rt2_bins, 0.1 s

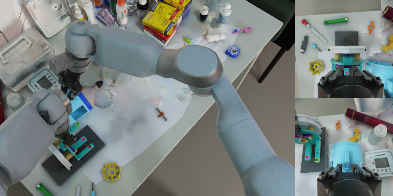R 633 -4 135, -1 42 -91, 100 4 1, 25. L 491 66 162, -1 4 -100, 99 13 0, 21. Camera 126 24 1280, 28 -21 -94, -59 -81 0

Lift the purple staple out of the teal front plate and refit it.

0 128 124 136 128 128 128 190 129 128 131 128 128 128 255
